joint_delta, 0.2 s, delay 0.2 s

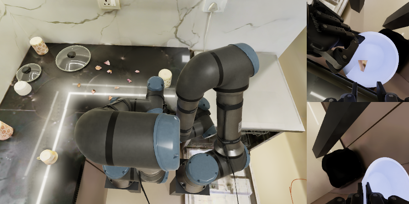R joints -66 -123 -155 13 129 227, 258 -19 -58, -18 61 -77, 43 76 49, 7. L joints -90 -87 -145 -38 90 149, 317 32 16, 0 0 -100, -49 87 0, 32. Camera -145 17 977, 49 3 -87, 6 -100 1

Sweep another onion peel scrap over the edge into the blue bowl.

R500500500500500500493 L687489547464500624501
